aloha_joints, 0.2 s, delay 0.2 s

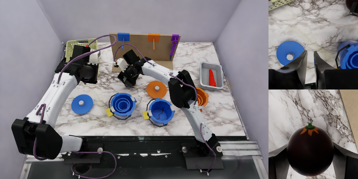R joints 40 139 116 -38 -11 -19, 415 69 31, 24 45 -86, 88 -47 -1, 74. L joints -11 79 70 -47 0 0, 323 245 193, 56 -10 -82, -19 -98 -1, 15. Camera -109 44 852, 49 -1 -87, -1 -100 0
[-0.196, 1.377, 1.228, -0.816, 0.007, -0.001, 0.17, 0.691, 2.433, 2.033, -0.661, -0.192, -0.338, 0.83]

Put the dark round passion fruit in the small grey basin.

[-0.196, 1.377, 1.228, -0.816, 0.007, -0.001, 0.15, 0.675, 2.348, 2.040, -0.728, -0.175, -0.320, 0.37]
